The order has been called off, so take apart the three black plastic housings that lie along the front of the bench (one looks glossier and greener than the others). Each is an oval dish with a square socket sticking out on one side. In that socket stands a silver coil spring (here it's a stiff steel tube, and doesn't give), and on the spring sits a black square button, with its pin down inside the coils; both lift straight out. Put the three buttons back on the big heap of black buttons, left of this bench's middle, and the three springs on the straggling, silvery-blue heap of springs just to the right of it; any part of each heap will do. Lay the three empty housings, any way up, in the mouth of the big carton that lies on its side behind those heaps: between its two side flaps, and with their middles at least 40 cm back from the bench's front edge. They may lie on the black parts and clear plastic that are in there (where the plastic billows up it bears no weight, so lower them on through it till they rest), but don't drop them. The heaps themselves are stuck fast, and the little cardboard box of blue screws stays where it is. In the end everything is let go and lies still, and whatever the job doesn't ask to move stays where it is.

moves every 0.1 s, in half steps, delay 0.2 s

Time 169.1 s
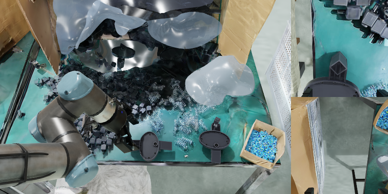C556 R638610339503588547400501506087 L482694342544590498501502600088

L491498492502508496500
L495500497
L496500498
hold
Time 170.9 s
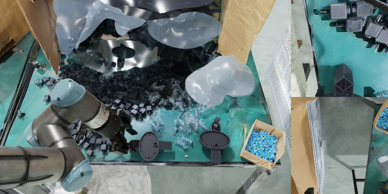C556 R638610339503588547400501506087 L480700341547588496507500600059

L500524500501500502460
L500516500501500502460
L499510498501500502460
L499508498
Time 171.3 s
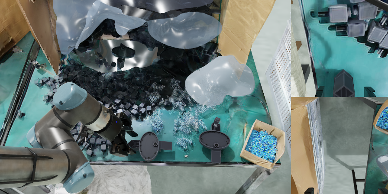C556 R638610339503588547400501506087 L480704341547588496507500600059

L499506498500500500460
L500504500500500500465
L500504500500500500469
L500504500498500501469
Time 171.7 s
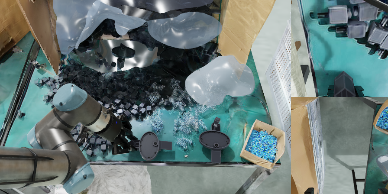C556 R638610339503588547400501506087 L480704341547588497507500600032

L500504500498500501469
L500504500
L500504500
L500504500
L500504500
L500492500
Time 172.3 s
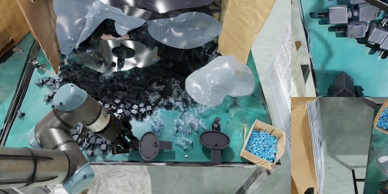C556 R638610339503588547400501506087 L480704341547588497507500600032

L500480500
L500468500
L500460500
L503452500
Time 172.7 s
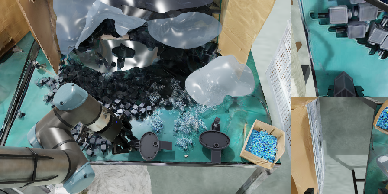C556 R638610339503588547400501506087 L480704341546589496507501600032

L503450500
L503448500
L503450500
L503462500
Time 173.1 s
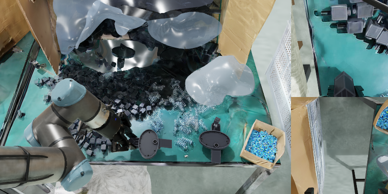C556 R638610339503588547400501506087 L480698340546589496507501600032

L501474502
L501484502
L501490502
L501492502
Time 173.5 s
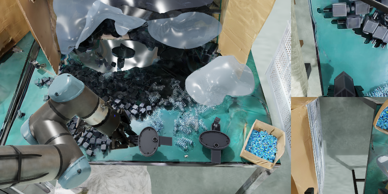C556 R638610339503588547400501506087 L480695340546589496507501600032

L501494502
L501496502
L501496502
hold
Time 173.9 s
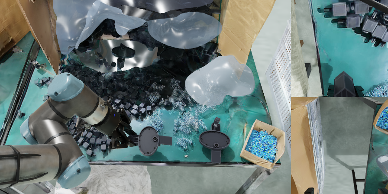C556 R638610339503588547400501506087 L480694340546589496507501600032

hold
L500498516500494500490
L494496555500478503490
L482494615500454506490
L461492683498426510490
L434488746496400511490
L441490708497416508490
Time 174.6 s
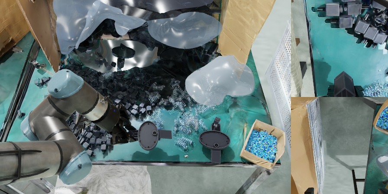C556 R638610339503588547400501506087 L479693347546589500499501600032

L413486740497402508490
L383484763498390507490
L398486713498410504490
L370482732500400503490
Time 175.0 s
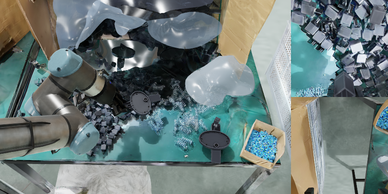C556 R638610339503588547400501506087 L472691374539591515462501592032

L347480733501396502490
L374484682501418502490
L361484679503416500490
L367486655503426500490
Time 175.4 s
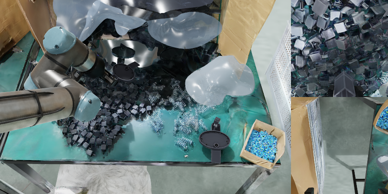C556 R638610339503588547400501506087 L455688405527591531424500565032

L385488627502438499490
L415492588502456499490
L448496553502472499490
L471500527502486499490
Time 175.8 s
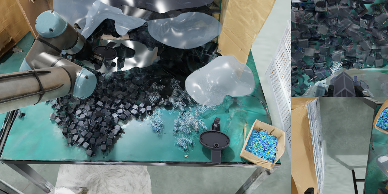C556 R638610339503588547400501506087 L440686423517591538408500540032

L486502515500494500490
L494504508
L498504504
L498504501
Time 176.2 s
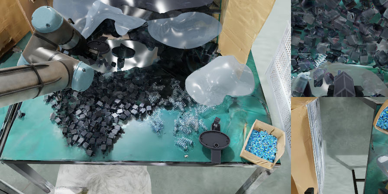C556 R638610339503588547400501506087 L437686426515591539406500535032

L498504501
L498504501
L498504501
L498504501
L498504501
L498504501
L498504501
L498504501
L498516501496498501490
L498528501490498503490
L498540501484498506490
L498538501487500506490
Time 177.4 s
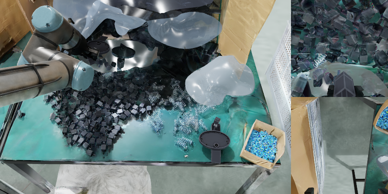C556 R638610339503588547400501506087 L437686426515591539406500535032

L499542498484500506490
L499544498482500507490
L500548497480500507490
L500542497482500507490
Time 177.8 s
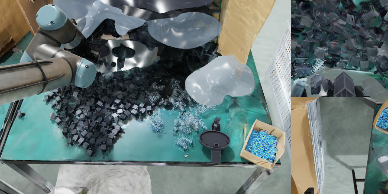C556 R638610339503588547400501506087 L437691426512593533406500534032

L500536497488500505490
L500530500493500504490
L502526499
L502522499
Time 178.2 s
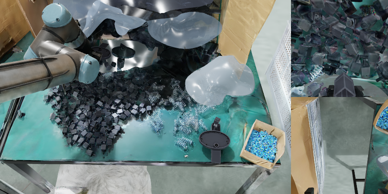C556 R638610339503588547400501506087 L436695426510596527406500534032

L502516499497500500515
L502512499499500498515
L502508499499500498515
L502508499500500500515
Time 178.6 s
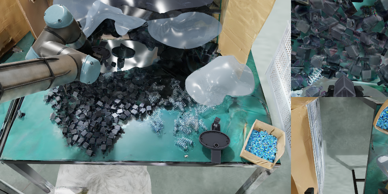C556 R638610339503588547400501506087 L436697426509596526406500534032

L502508499500500500515
L502506499
L500506497
L500506497
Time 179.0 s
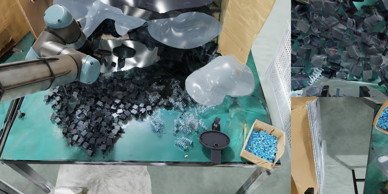C556 R638610339503588547400501506087 L437697426510596526406500534047

L500506497
L502506499
L500506500
L500506500
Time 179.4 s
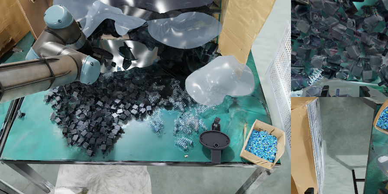C556 R638610339503588547400501506087 L437697426509596526406500534047

L500506500
L500492500
L500480500
L500468500
L500464500
L501456502500500500540
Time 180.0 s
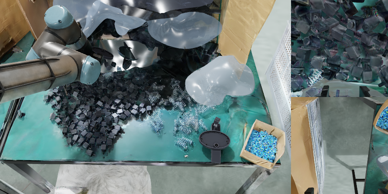C556 R638610339503588547400501506087 L436697426509596525406500534047

L500454500500500500540
L501450502500500500540
L501446502500500500540
L501444502502500499534
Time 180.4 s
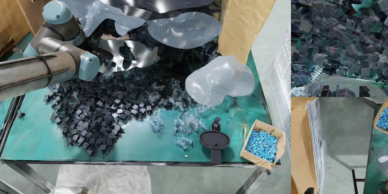C556 R638610339503588547400501506087 L436692426509596525406500534055

L501444502502500499519
L501444502
L500456500
L500468500
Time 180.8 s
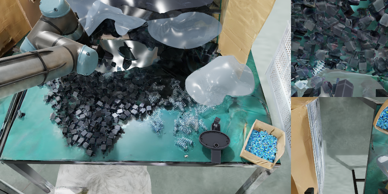C556 R638610339503588547400501506087 L436686426509596525406500534088

L500480500
L501486502
L501490502
L501492502
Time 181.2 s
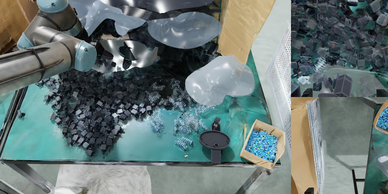C556 R638610339503588547400501506087 L436683426509596526406500534088

L501496502
hold
hold
hold
